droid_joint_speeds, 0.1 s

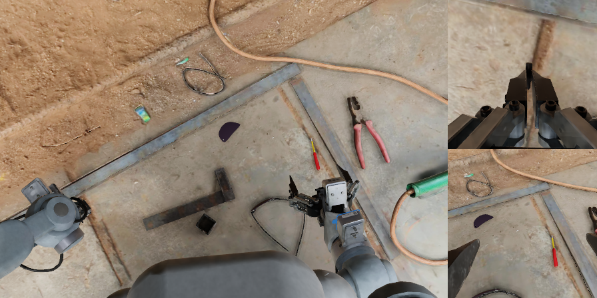R joints -114 73 28 122 12 -14 2, 294 -209 207, 79 13 -60, 14 -99 -3, 101. L joints 42 -24 45 -106 -126 -4 -52, 257 320 75, 12 8 -99, 58 -81 1, 5. Camera 91 -1 1436, 21 -2 -98, -9 -100 0

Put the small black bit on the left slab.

[0.00, 0.00, 0.00, 0.00, 0.00, 0.00, 0.00, 0.00, 0.21, 0.51, 0.03, 0.15, -0.02, 0.18, 0.68, 1.00]
